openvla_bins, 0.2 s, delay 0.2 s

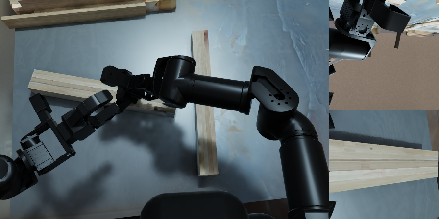R -193 -54 1017, -69 7 72, 18 -95 26, 94. L -114 -31 749, 80 -58 16, -1 -27 -96, 94. Camera 1012, 0 -27 -96

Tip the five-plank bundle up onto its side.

127 128 128 127 128 127 146 128 128 128 128 128 128 254
